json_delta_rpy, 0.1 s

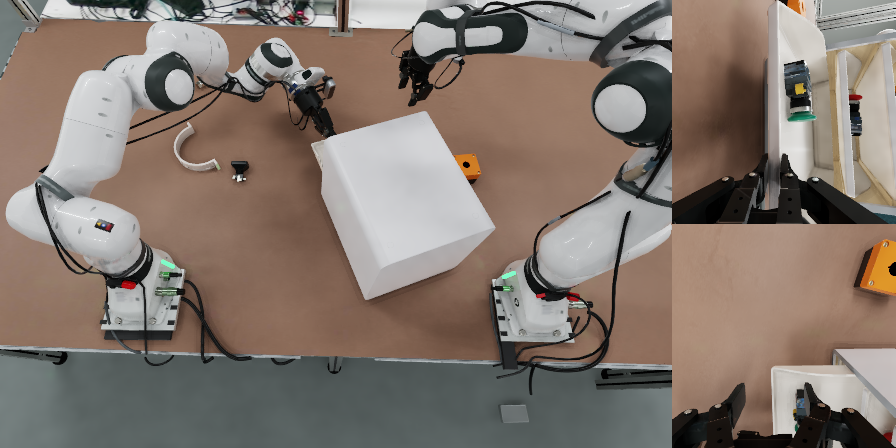R 485 -184 213, -4 13 -99, -92 -38 -1, 63. L 415 19 85, -76 -58 -29, -26 -14 96, 15. Camera -303 7 1066, 41 0 -91, 3 -100 1

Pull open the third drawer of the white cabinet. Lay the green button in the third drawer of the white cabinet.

{"right": {"position": {"x": 5.3, "y": -9.2, "z": 4.0}}, "left": {"position": {"x": -14.1, "y": -6.0, "z": 0.9}, "rotation": {"roll": 0.1, "pitch": 0.0, "yaw": -0.2}, "grip": 0.01}}
